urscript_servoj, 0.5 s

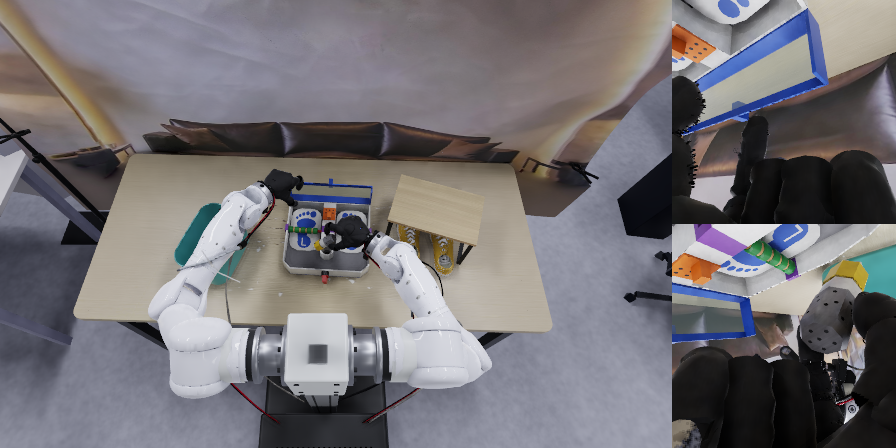R joints -86 -60 65 -100 -50 -24 3, 422 -23 171, -11 78 -62, -96 -25 -14, 27, tips -43 -127 196, -22 -158 195, -42 -128 96, -29 -131 86, -8 -124 84. L joints 55 -58 -51 -81 49 -11 -18, 580 91 189, -3 -54 -84, 98 -20 9, 39, tips -23 127 202, -14 172 189, -28 134 93, -16 135 89, 2 128 78. Camera -147 -24 1279, 49 -2 -87, -2 -100 1
servoj([-1.5095, -1.0440, 1.1297, -1.7367, -0.8712, -0.4122, 0.0495]) # right
rq_move(180) # right
set_thumb([-0.043, -0.127, 0.196]) # right
set_index([-0.022, -0.158, 0.195]) # right
set_middle([-0.042, -0.128, 0.096]) # right
set_ring([-0.029, -0.131, 0.086]) # right
set_little([-0.008, -0.124, 0.084]) # right
servoj([0.9559, -1.0163, -0.8902, -1.4186, 0.8598, -0.1970, -0.3083]) # left
rq_move(152) # left
set_thumb([-0.023, 0.127, 0.202]) # left
set_index([-0.014, 0.172, 0.189]) # left
set_middle([-0.028, 0.134, 0.093]) # left
set_ring([-0.016, 0.135, 0.089]) # left
set_little([0.002, 0.128, 0.078]) # left

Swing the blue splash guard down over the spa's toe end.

servoj([-1.4067, -1.0139, 1.0602, -1.7929, -0.9897, -0.3913, 0.1928]) # right
rq_move(255) # right
set_index([-0.022, -0.159, 0.195]) # right
set_little([-0.008, -0.124, 0.083]) # right
servoj([0.7550, -1.1909, -0.7326, -1.2077, 1.0676, -0.1811, -0.3678]) # left
rq_move(145) # left
set_index([-0.013, 0.171, 0.188]) # left
